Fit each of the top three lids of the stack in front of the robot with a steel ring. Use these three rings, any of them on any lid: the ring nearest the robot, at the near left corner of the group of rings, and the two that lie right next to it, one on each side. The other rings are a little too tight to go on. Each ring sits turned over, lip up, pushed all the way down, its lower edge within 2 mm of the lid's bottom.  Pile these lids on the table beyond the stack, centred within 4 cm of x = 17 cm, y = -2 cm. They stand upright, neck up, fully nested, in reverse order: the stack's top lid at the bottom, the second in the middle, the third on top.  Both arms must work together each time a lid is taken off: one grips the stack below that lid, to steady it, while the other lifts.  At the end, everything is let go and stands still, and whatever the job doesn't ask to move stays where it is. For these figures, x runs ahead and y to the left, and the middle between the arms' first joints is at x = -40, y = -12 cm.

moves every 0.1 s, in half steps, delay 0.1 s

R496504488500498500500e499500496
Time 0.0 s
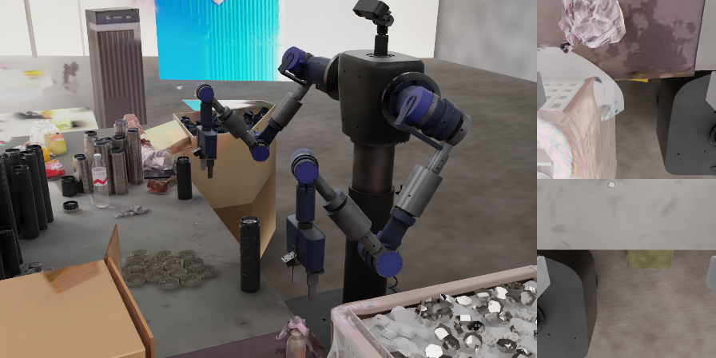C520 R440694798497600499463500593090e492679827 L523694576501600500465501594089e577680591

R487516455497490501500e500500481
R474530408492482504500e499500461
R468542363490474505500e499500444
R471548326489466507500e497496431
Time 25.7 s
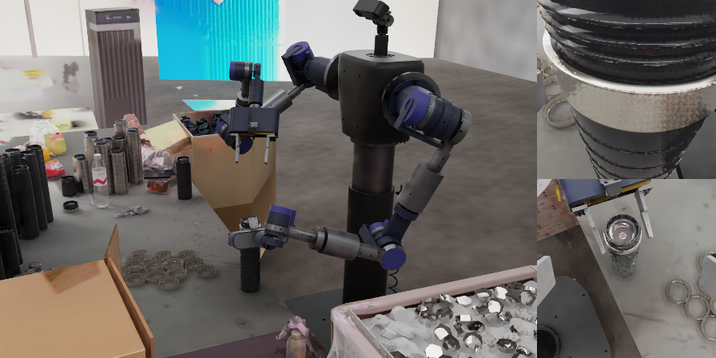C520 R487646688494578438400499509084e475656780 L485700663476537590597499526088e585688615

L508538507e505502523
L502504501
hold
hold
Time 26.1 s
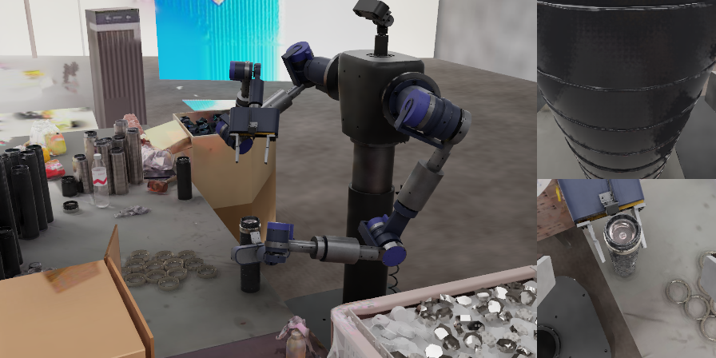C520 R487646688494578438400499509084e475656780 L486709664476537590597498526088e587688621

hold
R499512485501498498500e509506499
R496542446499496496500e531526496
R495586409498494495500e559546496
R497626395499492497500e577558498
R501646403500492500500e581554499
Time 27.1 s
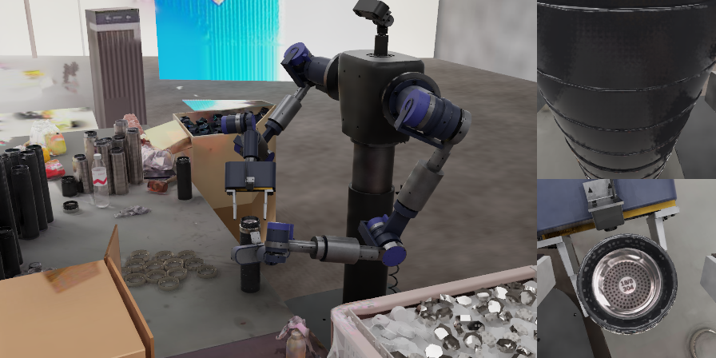C520 R486683661500579439400500501084e496671779 L486709664476537590597498526088e587688621

hold
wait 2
R500500500499500502495 L500500500500500500495
R500500500499500502495 L502502501500500500495
R500500500500500500490 L500500500500500500490
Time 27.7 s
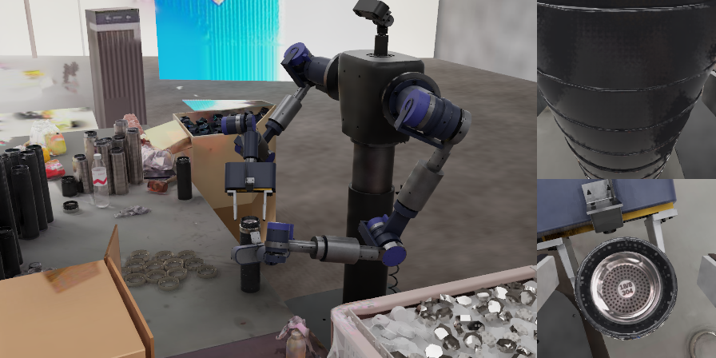C520 R486683660499579438400500501079e496671779 L486709664476537590597498526084e587688621

R499500502500500500490 L500500500500500500490
R500500500500500500490 L500500500500500500490
R500500500500500500490 L500500500500500500490
R500500500500500500490 L500500500500500500490
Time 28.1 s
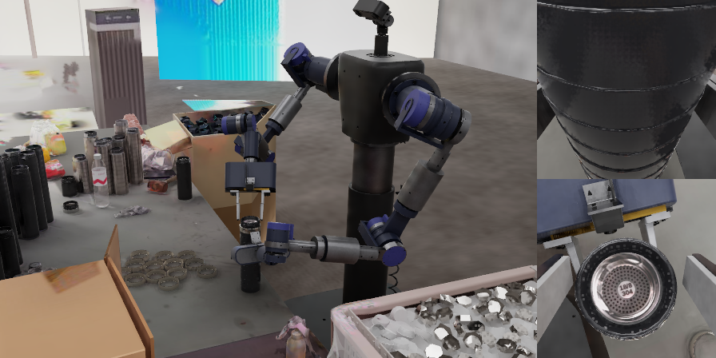C520 R486682660499579438400500501062e496671779 L486709664476537590597498526067e587688621

R500500500500500500490 L500500500500500500490
R500500500500500500490 L500500500500500500490
R500500500500500500495 L500500500500500500495
R500500500500500500495 L500500500500500500495
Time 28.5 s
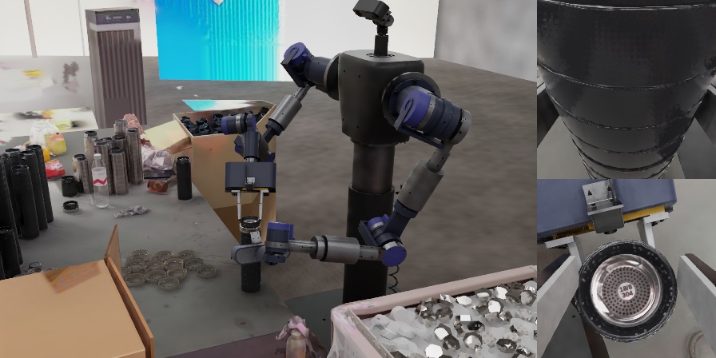C520 R486682660499579438400500501056e496671779 L486709664476537590597499526064e587688621

R500500500500500500495 L500502500500500500495
R500500500500500500505 L500500500500500500505
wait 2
R501494498
R503490499
R503486499
R502484501
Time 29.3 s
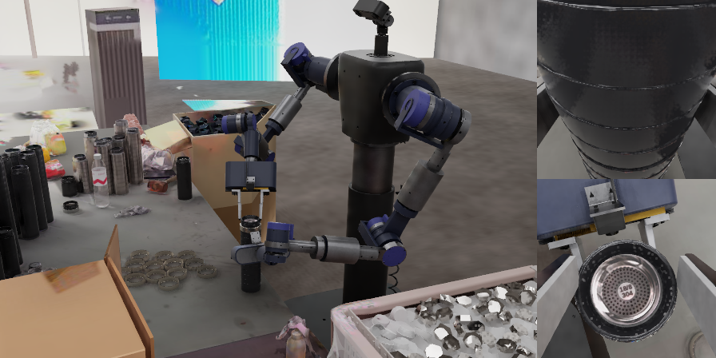C520 R487682660499579438400500501056e496671779 L486709664476537590597499526064e587688621

R500482500
R500480500
R501476498
R501472498e477482492
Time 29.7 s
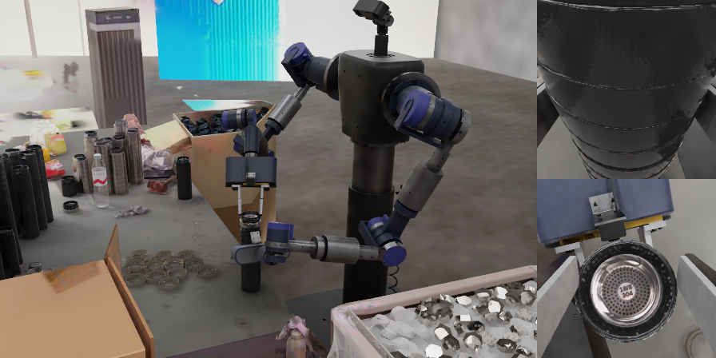C520 R487678660499579438400499501056e495669777 L486709664476537590597499526064e587688621

R500482500e480488497
R497496501
hold
hold
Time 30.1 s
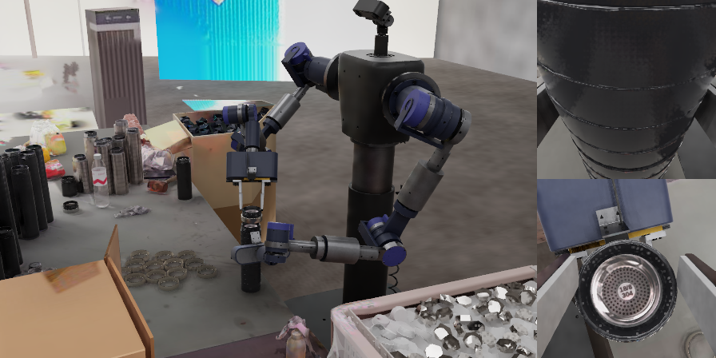C520 R488674659499578438400499500056e492666775 L486709664476537590597499526064e587688621

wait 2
R485502495500498500500e492494497
R449504484502494501500e471476492
R405502474504492501500e450458486
R374494472502492501500e438444484
R368486476500492500500e437440486
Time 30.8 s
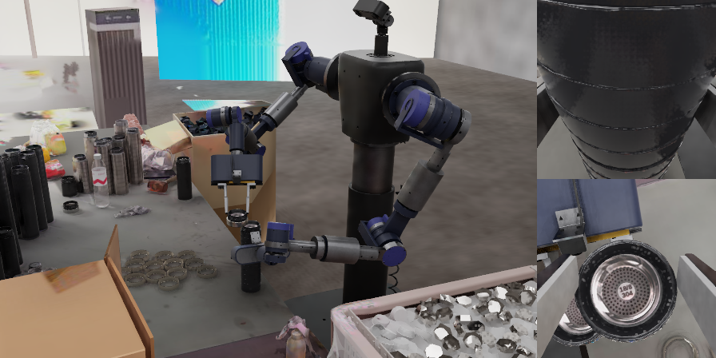C520 R477675657502580440400499496056e487663774 L486709664476537590597499526064e587688621

R387480483496494499500e446446489
R428482489e468464495
R472490496e487484495
R496496499
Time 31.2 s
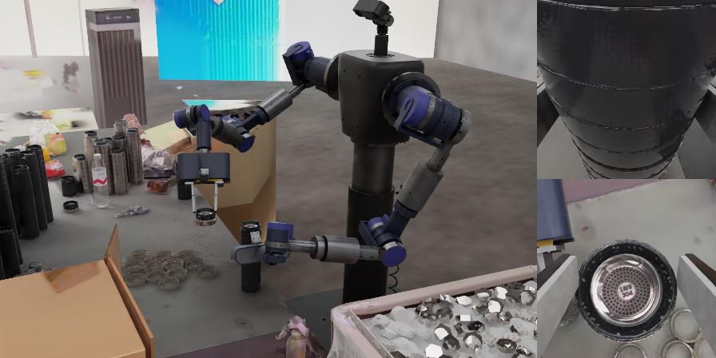C520 R453673653505579439400500492056e476652773 L486709664476537590597499526064e587688621

hold
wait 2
R498522495e506506502
R495584483497498497500e518526509
R495656479495498496500e536548517
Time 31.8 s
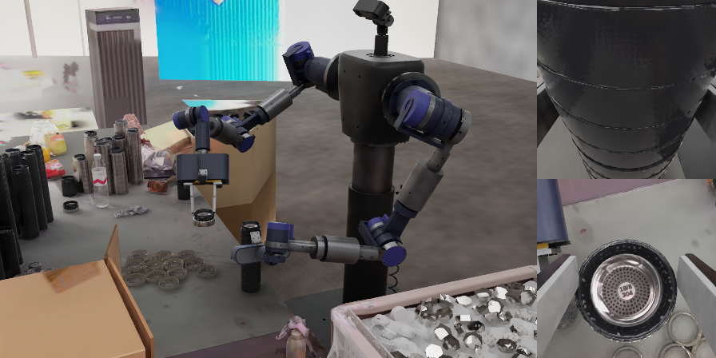C520 R452676651505578438400500492056e478654773 L486709664476537590597499526064e587688621

R498708489e549558522
R502720505e553556523
R508692520500502500500e547548523
R508626520e532532518
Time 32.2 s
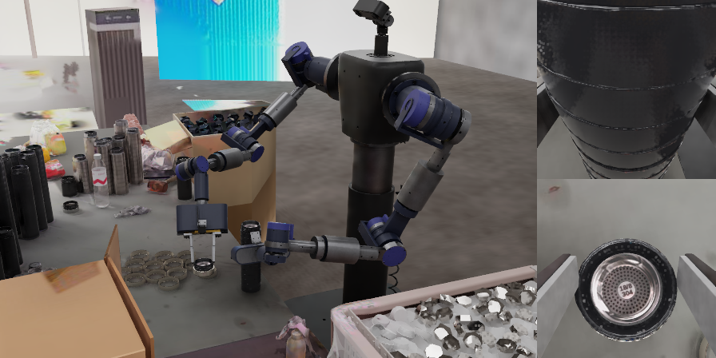C520 R451718650506577436400500491056e486664777 L486709664476537590597499526064e587688621

R505550510e512512507
R502506501
hold
hold
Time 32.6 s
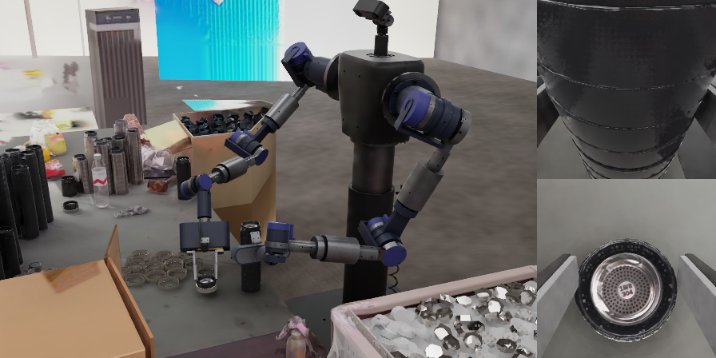C520 R452730652506577437400500492056e490667779 L486709664476537590597499526064e587688621

hold
R499502497
R499506497502500501500
R501506498
R501504498
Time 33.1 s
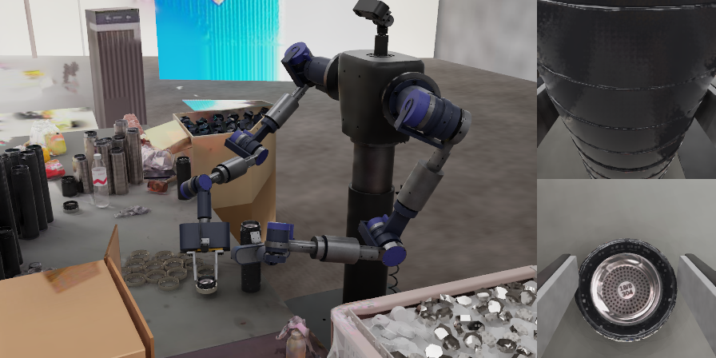C520 R452730652506577437400500492056e490667778 L486709664476537590597499526064e587688621

R500504500
R501504498
R501504498502500501500
R501504498
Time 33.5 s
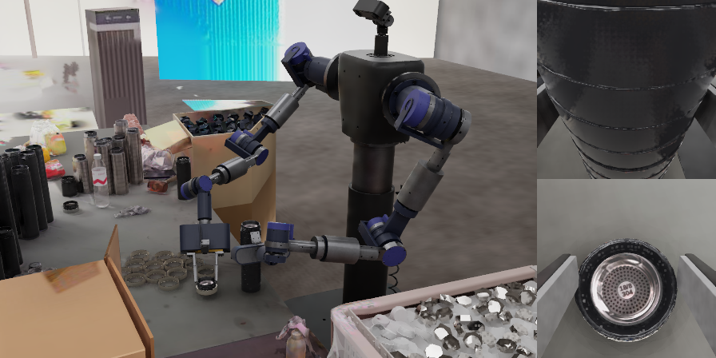C520 R452731652505578437400500492056e490667778 L486709664476537590597499526064e587688621

R499504497
R501506498
R501504498
R501502498
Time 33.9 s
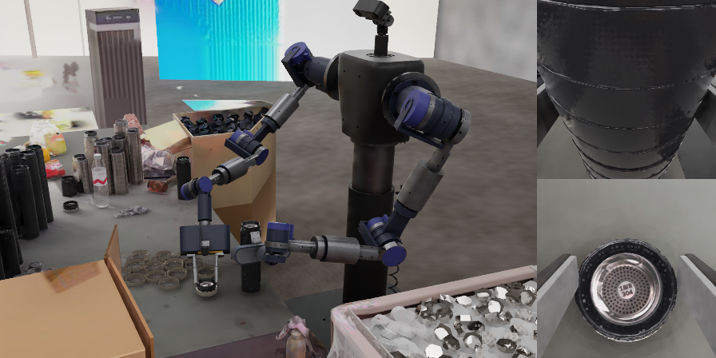C520 R452732651505578438400500492056e490666777 L486709664476537590597499526064e587688621

R501504498502500501500
R499504497
hold
hold
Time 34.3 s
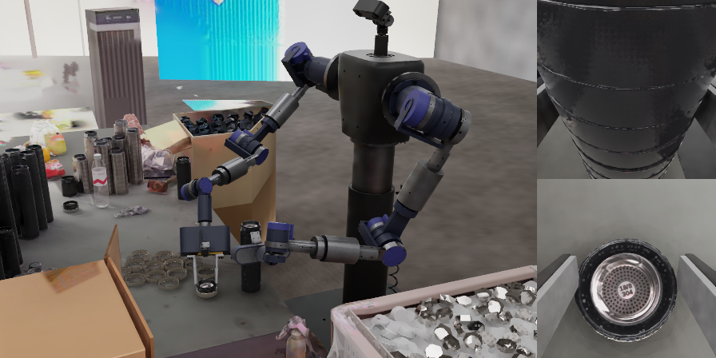C520 R452733651505578438400500492056e490666776 L486709664476537590597499526064e587688621

hold
hold
R500500500500500500514 L500500500500500500524
R500500500500500500512 L500500500500500500524
L500500500500500500509
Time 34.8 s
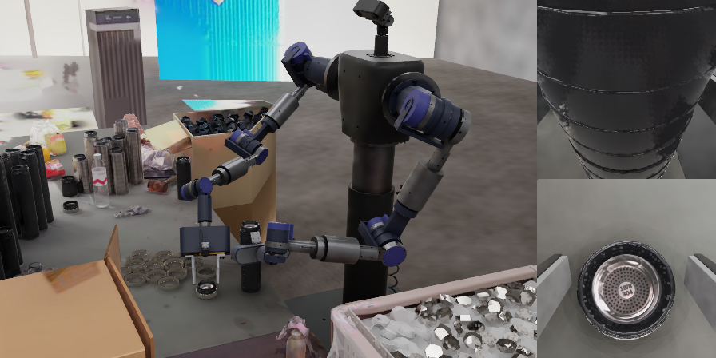C520 R452733651505578438400500492066e490666776 L486709664476537590597499526083e587688621

hold
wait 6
R499496502
R497490503
R495482502
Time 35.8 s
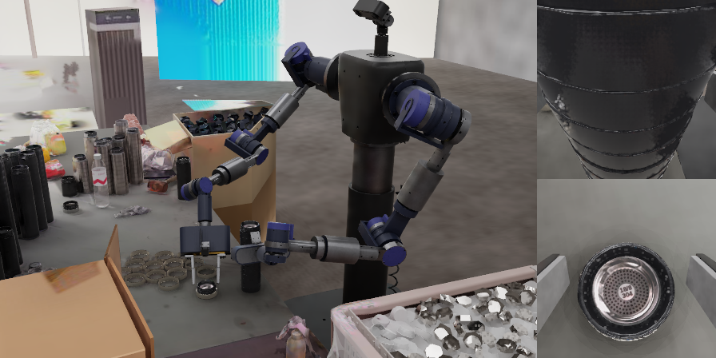C520 R452732651505578438400500491067e490666776 L486709664476537590597499526087e587688621

R497474501
R500476500
R500476500500500500479
R497474501500500500479
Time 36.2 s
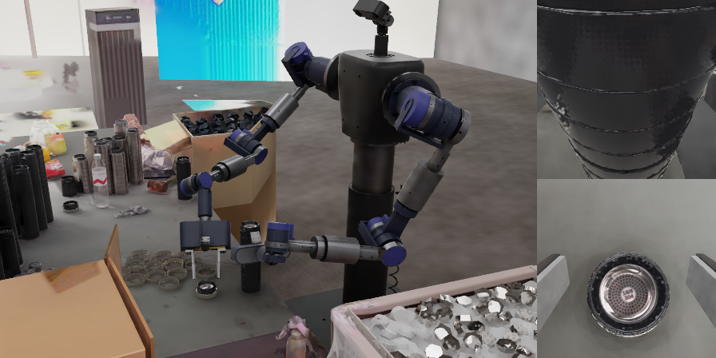C520 R452727651505578438400500491059e489666777 L486709664476537590597499526087e587688621

R497484501
R500496500
hold
hold
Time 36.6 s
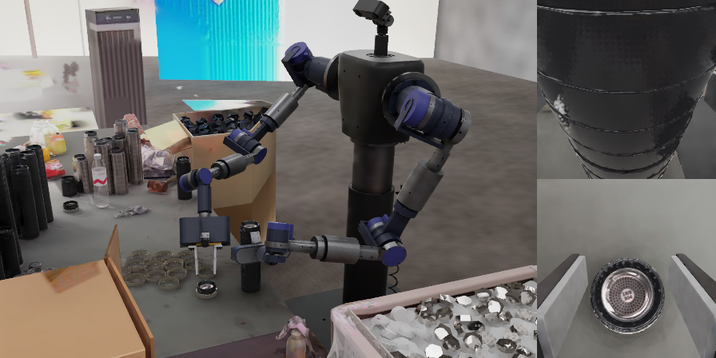C520 R452725651505578438400500491046e489666777 L486709664476537590597499526087e587688621

hold
R503500503503502499500e502502501
R511504517508506496500e506508506
R521506531510510495500e512516513
R524510547514514497500e519524519
R523510561518520496500e523526523
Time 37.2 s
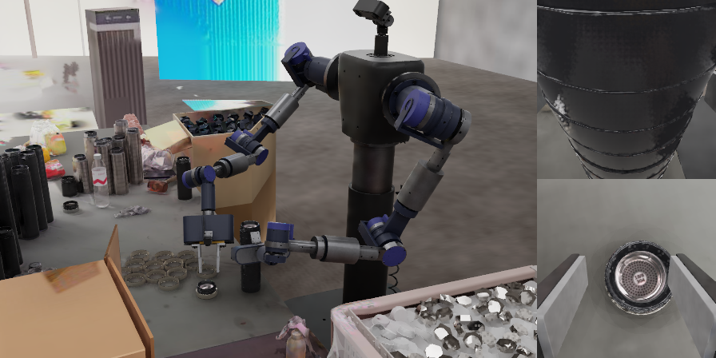C520 R455725655504582443400503498046e490668779 L486709664476537590597499526087e587688621

R520506569520526497500e525528524
R513504577520530499500e527528527
R506500579517534500500e528528529
R501496575515534501500e527524527
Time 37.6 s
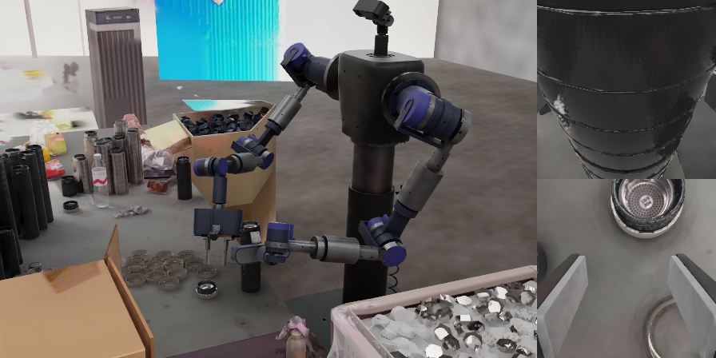C520 R459726671494589456402504520046e496673784 L486709664476537590597499526087e587688621

R497492567512532502500e522520521
R496492554509526503500e517514517
R497494531505514504500e511508510
R498498510e505504504
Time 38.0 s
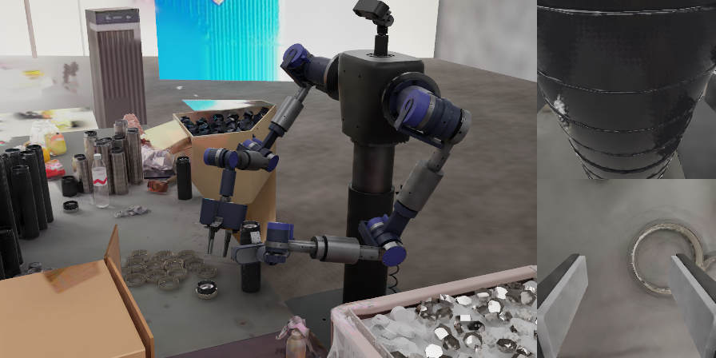C520 R458724684484592465409500541046e500677788 L486709664476537590597499526087e587688621

hold
hold
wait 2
L500474489e496500492
L503406467504498501500e489498477
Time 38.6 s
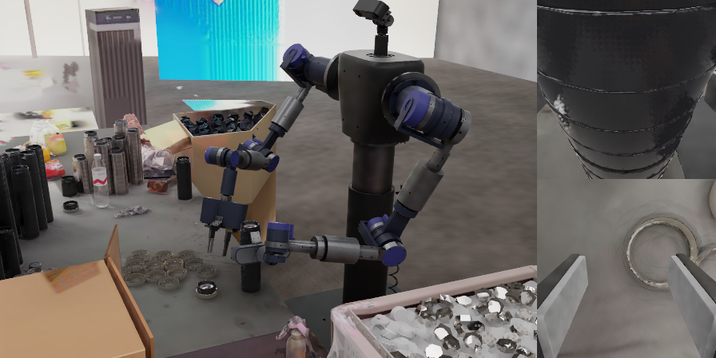C520 R458724684483592466409499542046e500678789 L486707664477536590597498526087e586688620

L517344447508498503500e482494462
L541326440502502505500e478492454
L554350451498504506500e480492456
L540408472e487494472
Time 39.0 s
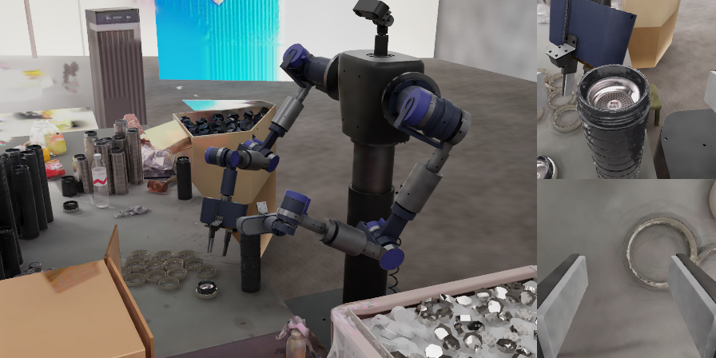C520 R458724684483592466409499542046e500678789 L492676653476533591597498526087e583687613

L517468489e495498490
L503494497
hold
hold
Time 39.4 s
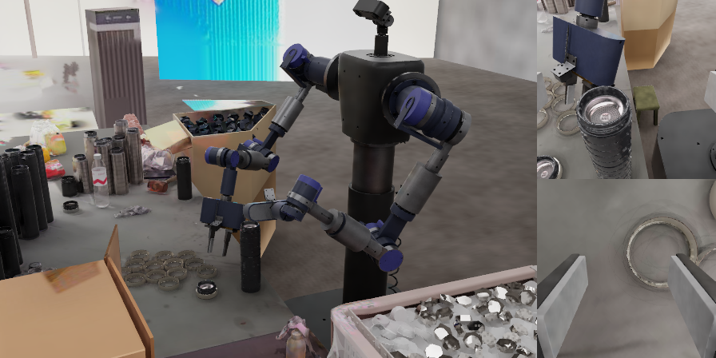C520 R458724684483592466409499542046e501678789 L496668651476534591597500525087e582686610

hold
R496520492e501500498
R489562477e504498489
R486590469e508496484
R491572478e505496485
R497528490e502498494
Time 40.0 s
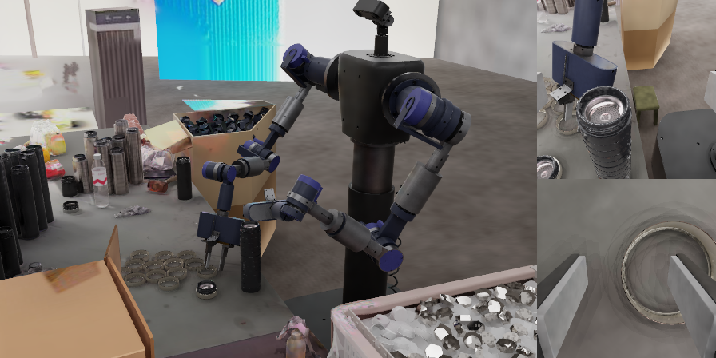C520 R455738681483593466410499543046e501677787 L496668651476534591597500525087e582686610

R499504496
hold
hold
hold
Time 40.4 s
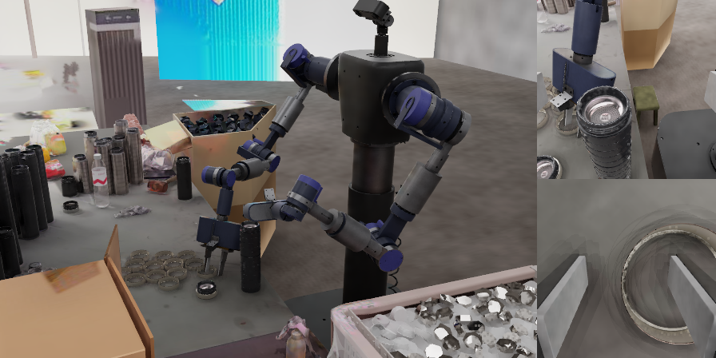C520 R455740680483593466410499543046e501677786 L496668651476534591597500525087e582686610

R500500500500500500495 L500500500510484459500
R500500500500500500495 L500500500521470418500
R500500500500500500494 L500500500523468413500
R500500500500500500494 L500500500523466413500
R500500500500500500494 L499500502523466413500
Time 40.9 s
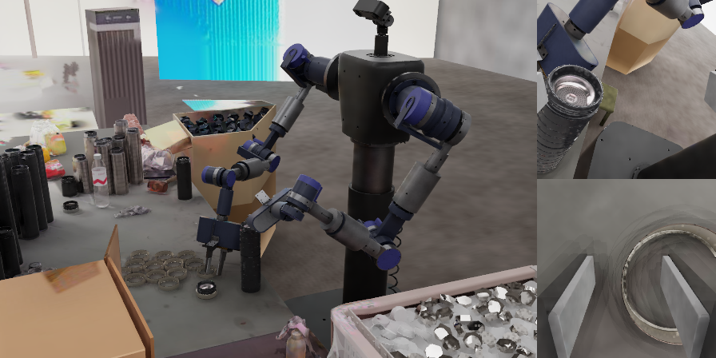C520 R455740680483593466410499543037e501677786 L496668651476534591571443540087e581686612

R500500500500500500494 L499500502523468413500
R500500500500500500494 L498498499523468413500e499500497
R500500500500500500494 L498498499523466413500e503500492
R500500500500500500494 L500500500524466411500
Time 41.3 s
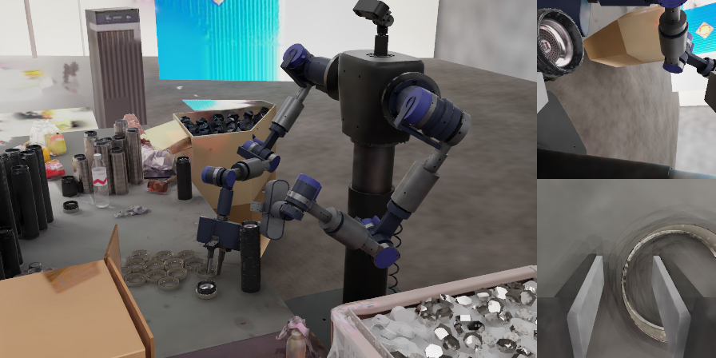C520 R455740680483593466410499543026e501677786 L496668651476534591504407536087e579686615

R500500500500500500494 L500502500524466411500
R500500500500500500494 L500502500523466413500
R500500500500500500494 L500500500523468413500
R500500500500500500494 L500498500523468413500e501500496
